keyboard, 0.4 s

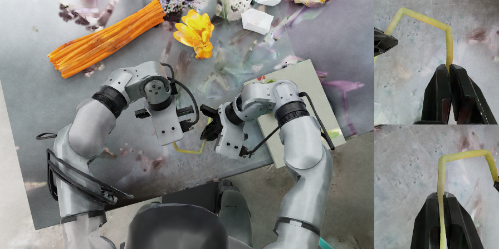R 37 814 81, -54 76 -36, -84 -45 31, 3. L -40 796 90, 16 86 -49, -96 2 -30, 3. Camera 871, -1 99 13, 100 1 0

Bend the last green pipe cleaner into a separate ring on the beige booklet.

R> x3 L> x3
